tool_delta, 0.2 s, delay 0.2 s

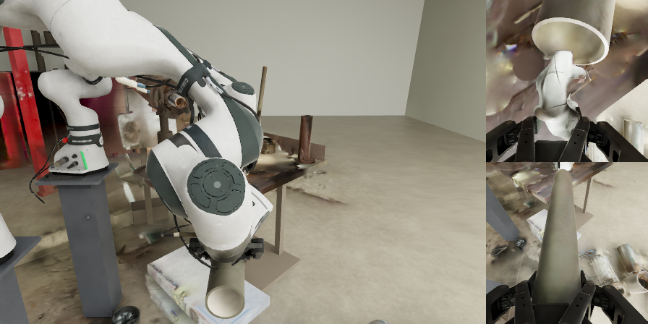R -29 408 563, 0 76 65, 100 0 -1, 67. L -23 412 1041, -6 93 35, 98 -1 21, 54. Camera 471, 0 32 95, 100 0 0

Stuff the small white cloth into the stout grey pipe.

R500500500500500500460 L496490493502498498460
